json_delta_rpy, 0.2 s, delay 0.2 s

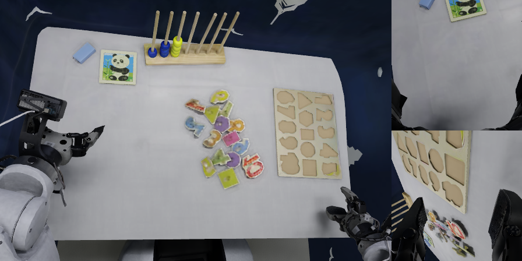R 250 -363 90, 69 -7 -72, -71 6 -70, 69. L 458 345 212, 78 -23 -59, -28 -96 0, 120. Camera 290 205 846, 21 -20 -96, -5 -98 19

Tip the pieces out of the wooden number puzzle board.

{"done": true}
